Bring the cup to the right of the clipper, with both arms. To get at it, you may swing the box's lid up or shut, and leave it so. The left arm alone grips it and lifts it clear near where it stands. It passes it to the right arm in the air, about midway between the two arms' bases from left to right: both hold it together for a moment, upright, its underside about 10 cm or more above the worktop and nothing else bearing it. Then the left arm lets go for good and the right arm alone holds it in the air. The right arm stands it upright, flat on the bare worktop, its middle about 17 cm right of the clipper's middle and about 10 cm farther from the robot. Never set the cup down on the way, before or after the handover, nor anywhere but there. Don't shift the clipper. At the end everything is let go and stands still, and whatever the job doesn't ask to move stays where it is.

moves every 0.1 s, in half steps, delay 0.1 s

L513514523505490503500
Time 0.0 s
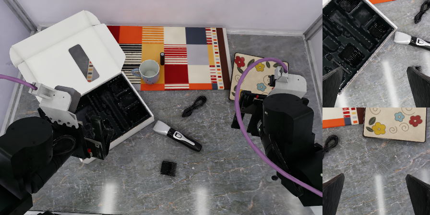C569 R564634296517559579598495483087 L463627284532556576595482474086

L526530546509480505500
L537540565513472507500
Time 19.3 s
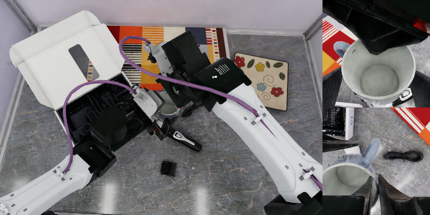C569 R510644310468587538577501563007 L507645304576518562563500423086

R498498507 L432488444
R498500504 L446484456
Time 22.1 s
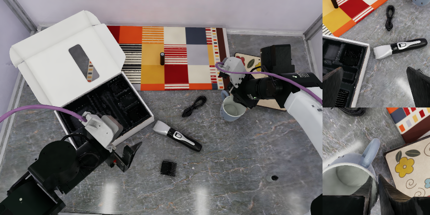C569 R561667318462586534557493582007 L482636283564533569574499432086

R495554484491492508493
R493548482491492508493
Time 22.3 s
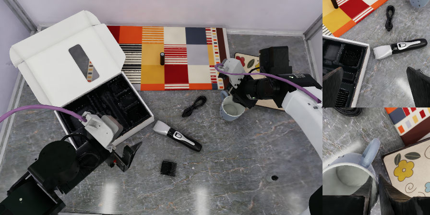C569 R562670319462586534557493582007 L482636283564532569574499432086

R494542479491494508493
R494542477489494509493
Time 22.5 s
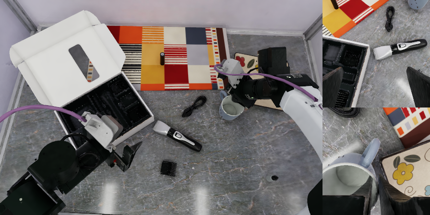C569 R562672320462586534556492582007 L482636283564532570574499432086

R494544474488494507493
R494544474488494507493
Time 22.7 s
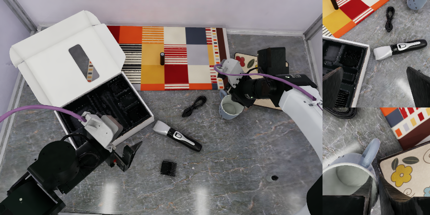C569 R562673321462586535556492582007 L482636283564532570574499432086

R495544471488494507493
R493538469488494507493
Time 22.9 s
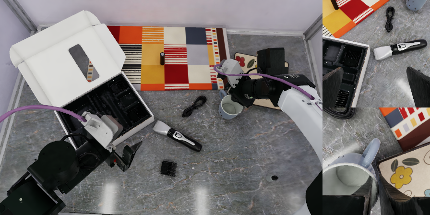C569 R562674322462586535556492582007 L482636283564532570574499432086

R494532467488494507493
R494528467488494507493
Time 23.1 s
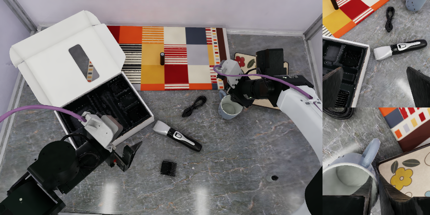C569 R562675322462586535556492582007 L482636283564532570574499432086

R492526465488494507493
R492526465488494507493
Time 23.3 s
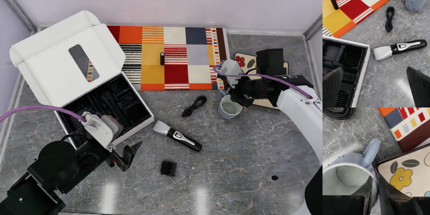C569 R562676322461586535556492582007 L482636283564532570574499432086

R494522467488494507493
R494514477491496505493
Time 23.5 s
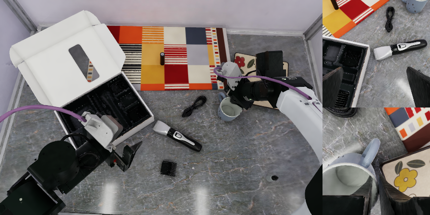C569 R562677320460585533556494583007 L482636283564532570574499432086

R495512478491496502493
R496512480492498499493
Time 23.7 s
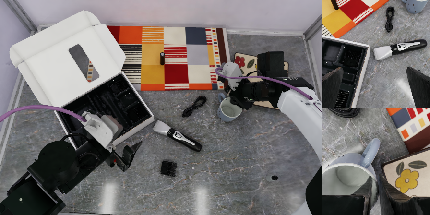C569 R562677320458585532555495583007 L482636283564532570574499432086

R496512480492500499529
R498512481492500499529
